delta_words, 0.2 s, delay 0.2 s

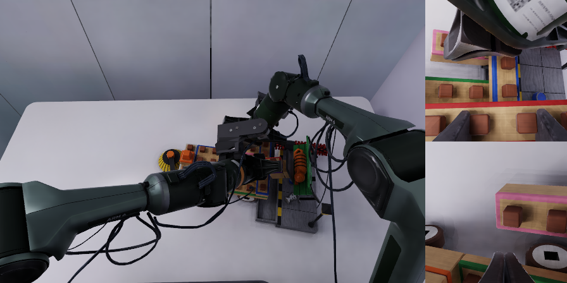R 82 598 382, -31 95 -3, 94 30 -17, 0. L 91 546 300, 44 71 55, 89 -43 -15, 45. Camera 704, 0 83 55, 100 0 0

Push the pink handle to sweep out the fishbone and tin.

R right 0 L left 1 up 1 cw 1 tipright 2 close 45
